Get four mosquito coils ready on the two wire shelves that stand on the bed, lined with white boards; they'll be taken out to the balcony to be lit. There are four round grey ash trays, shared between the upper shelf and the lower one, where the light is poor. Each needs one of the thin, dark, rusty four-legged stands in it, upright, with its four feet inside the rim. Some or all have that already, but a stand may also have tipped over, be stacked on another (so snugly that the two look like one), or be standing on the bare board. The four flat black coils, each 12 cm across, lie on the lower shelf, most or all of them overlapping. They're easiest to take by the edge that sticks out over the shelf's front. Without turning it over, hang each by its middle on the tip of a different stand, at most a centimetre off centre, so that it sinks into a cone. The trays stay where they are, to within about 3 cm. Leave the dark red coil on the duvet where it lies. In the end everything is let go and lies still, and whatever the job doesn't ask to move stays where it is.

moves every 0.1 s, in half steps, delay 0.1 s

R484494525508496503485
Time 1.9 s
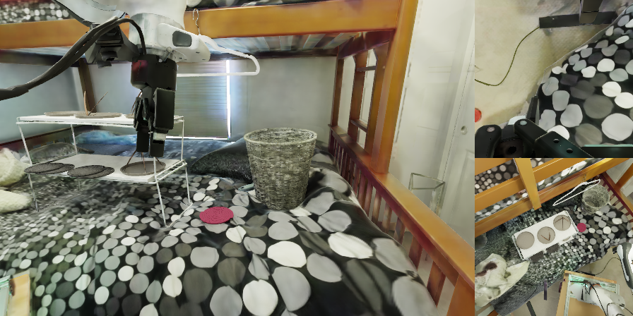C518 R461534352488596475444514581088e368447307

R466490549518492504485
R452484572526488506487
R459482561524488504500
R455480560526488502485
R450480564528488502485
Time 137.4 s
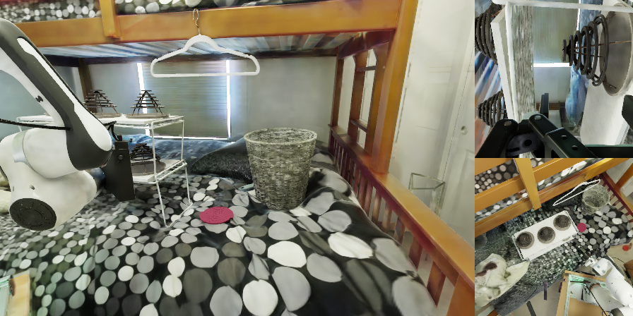C518 R410556429495504600498600496071e377447321

hold
hold
hold
hold
hold
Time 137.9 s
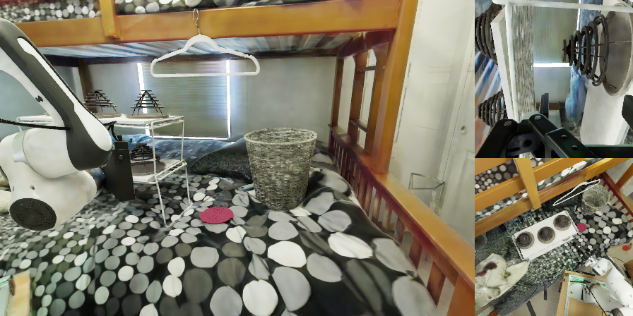C518 R410556429495504600498600496071e377447321

hold
hold
hold
hold
hold
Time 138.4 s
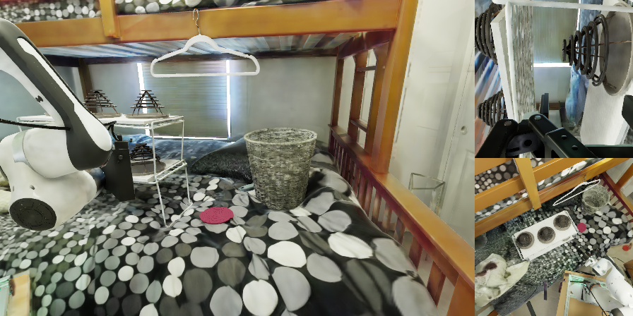C518 R410556429495504600498600496071e377447321

done
